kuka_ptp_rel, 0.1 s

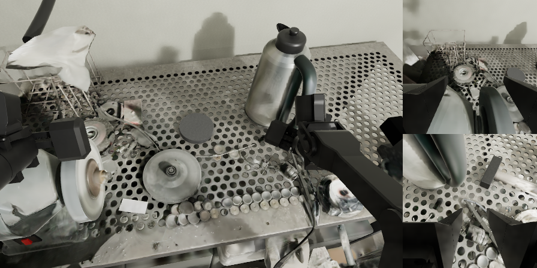R joints -8 89 58 -27 16 26, 372 -332 100, 47 -35 -81, -62 -78 -2, 36. L joints -1 69 78 -42 1 -1, 359 219 314, 83 -3 -56, -3 -100 1, 86. Camera 65 -5 666, 56 -10 -82, -17 -99 1

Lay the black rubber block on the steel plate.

R: PTP_REL {A1 2.44, A2 4.39, A3 2.73, A4 0.75, A5 1.14, A6 2.17}
